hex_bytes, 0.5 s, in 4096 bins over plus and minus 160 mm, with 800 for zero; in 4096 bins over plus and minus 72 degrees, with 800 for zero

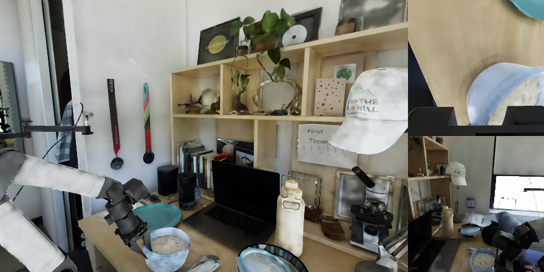R -179 446 559, 32 93 20, 70 -37 60, 16. Camera 517, 0 13 99, 100 1 0

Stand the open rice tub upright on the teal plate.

C5BA5E7217EA8C16BFFFF
